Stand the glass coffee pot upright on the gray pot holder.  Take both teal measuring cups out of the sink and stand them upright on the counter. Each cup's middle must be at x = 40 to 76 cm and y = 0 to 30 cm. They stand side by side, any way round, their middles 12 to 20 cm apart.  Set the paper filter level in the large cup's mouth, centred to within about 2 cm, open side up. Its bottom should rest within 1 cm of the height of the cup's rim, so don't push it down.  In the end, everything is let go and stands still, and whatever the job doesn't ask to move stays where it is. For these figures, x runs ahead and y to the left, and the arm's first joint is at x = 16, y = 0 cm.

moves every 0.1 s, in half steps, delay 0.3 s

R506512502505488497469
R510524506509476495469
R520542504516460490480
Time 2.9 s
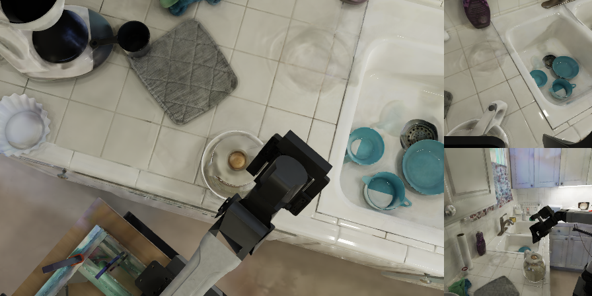C580 R537763283548569555574502433073

R524562502516446490500
R523568504517438488500
R522562511522432487500
R516564518524428484500
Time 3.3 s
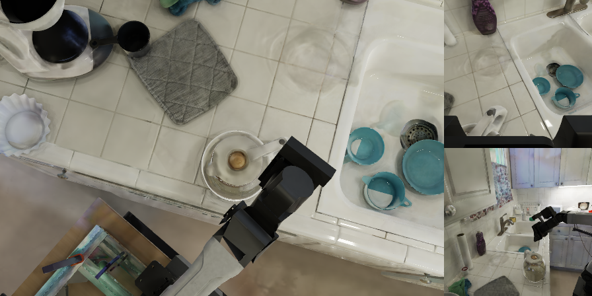C580 R541766282544563564581504441043

R513574519524426486500
R503584521524422486500
R498584522527420483500
R487584528530420483500
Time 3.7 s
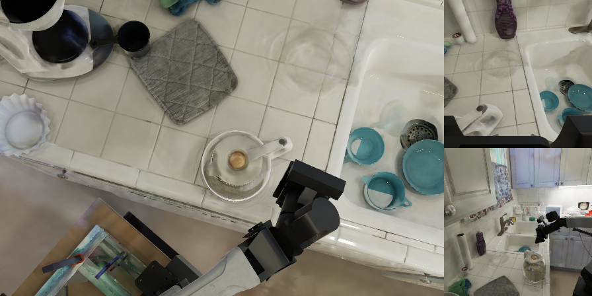C580 R546773282527552581594503466041

R476582532533420483500
R468574538531422484500
R468560541533426483500
R472532539528438485500
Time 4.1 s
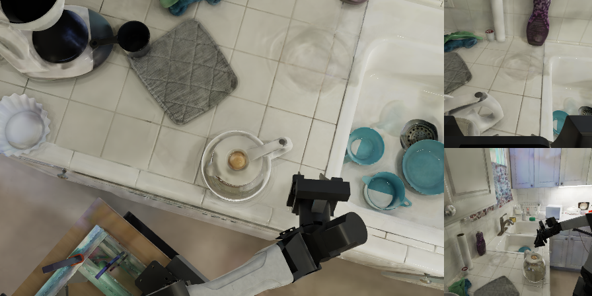C580 R549783284503542591600499497041

R469518534526448488500
R462516523517466496500
R457518517510476503500
R460522508504486508500
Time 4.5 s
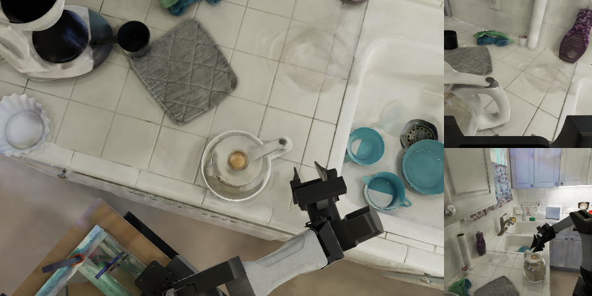C580 R549791291475531592594486531041

R471522504501492511500
R477524502498494512500
R479524500497496513500
R479526500497496513500
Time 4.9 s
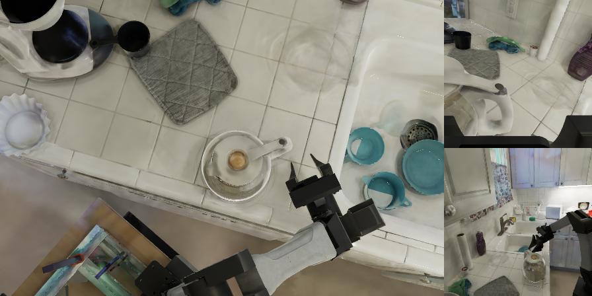C580 R546790293468527591590480538041

R479526500497496513500
R480524499497496513500
R484516497498498509500
R490508497
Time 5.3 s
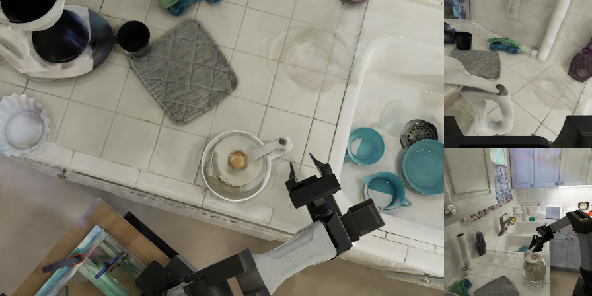C580 R546792293467526591590481538041

R494502498
R496502499
R496502499
R496502499
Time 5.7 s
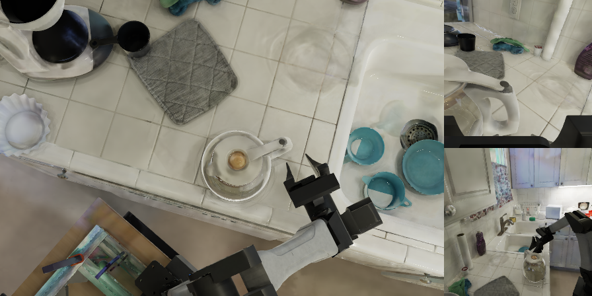C580 R544793293465526590591485539041

hold
hold
hold
R503498500
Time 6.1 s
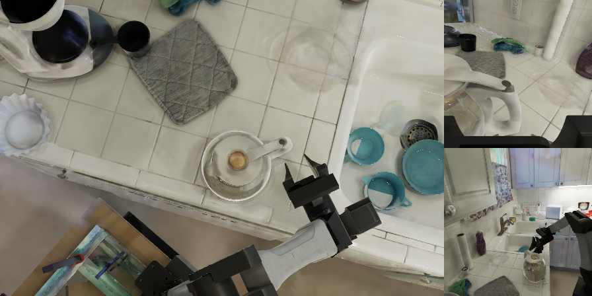C580 R543794293465526590591486540041

R503496500
R503496500
R497502513
R491506526
R488506537
R492500540501504496500
R506492536502506491500
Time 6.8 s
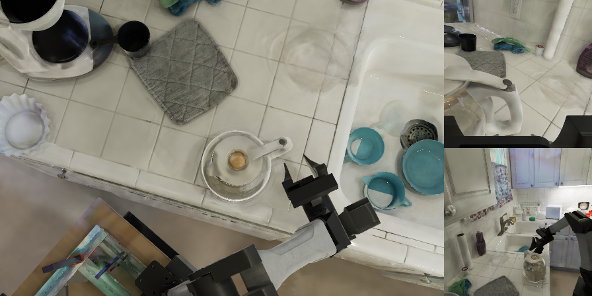C580 R542796294464526590591487540041

R515488526501508490500
R519488521501508490500
R515490520499508492500
R510492519498506493500
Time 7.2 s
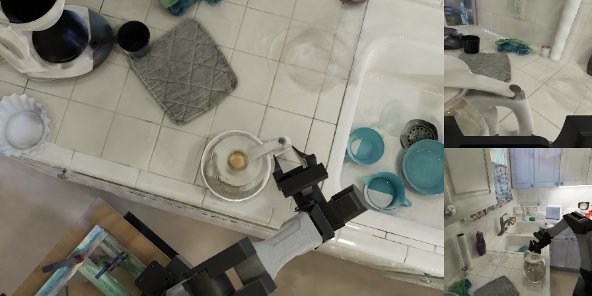C580 R538798299462524589590488541041

R509494520498506493500
R510492519499506492500
R511496515499508494500
R511496509499508494500
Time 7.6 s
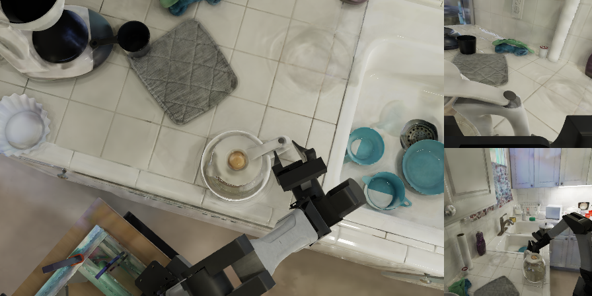C580 R538798302463525590591488541041

R513492506499506494500
R515490504498506493500
R514490502498506493500
R514490502498504493500
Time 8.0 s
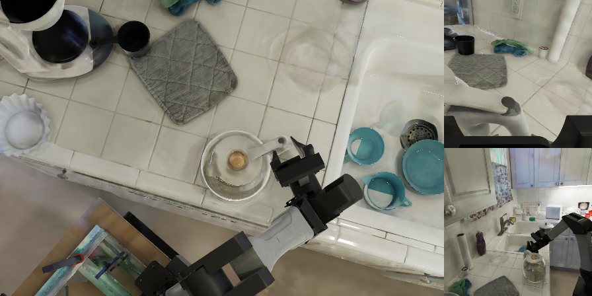C580 R537798304464524590591488540041

R513490503498504493500
R513490503499504494500
R510490503
R507490504
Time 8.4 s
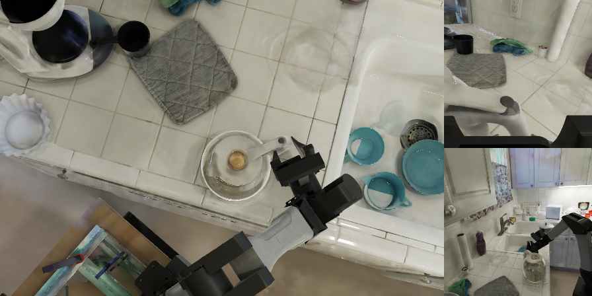C580 R538799304465525590591488539041

R506492502
R505494504
R503496503
R503496503
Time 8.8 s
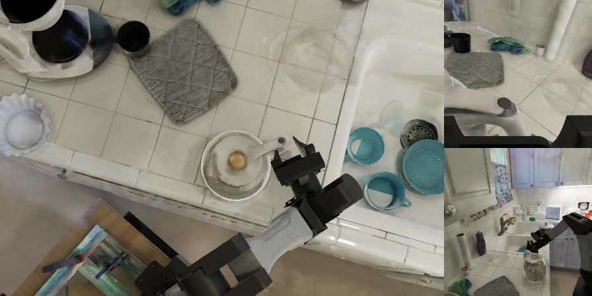C580 R538798304467526590592486538041

R503496503
R503496503
R503496503
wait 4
R498502499500500500460
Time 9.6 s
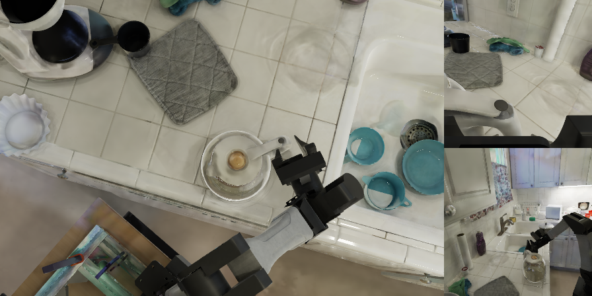C580 R539797304467526591591485538041

R498502499500500500460
R498502499500500500472
R498500499500500500482
R498500499500500500482
R498502499500500500482
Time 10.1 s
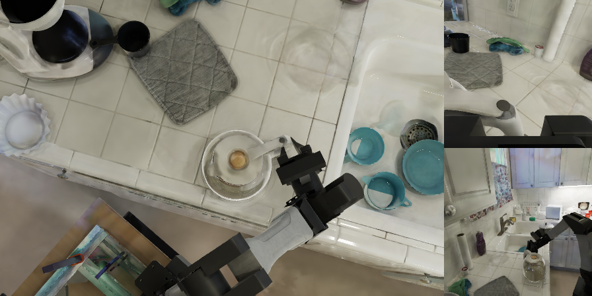C580 R539797304467526591592485538018

R498486499
R498472499
R488444521500496500490
R476418545502494501490
R454404586503488503490
R434404614504486508490
R424420632501488511490
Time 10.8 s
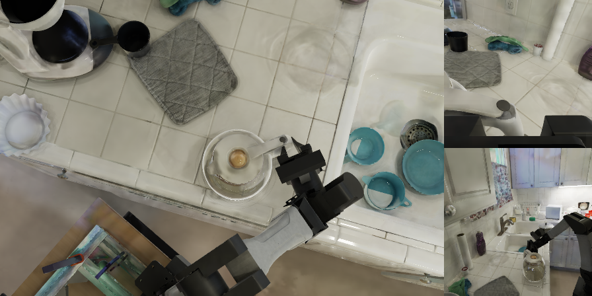C580 R539795306468529590591483538018

R429434638501490511490
R438454643501494511490
R446478645498496512490
R446510645494498513490
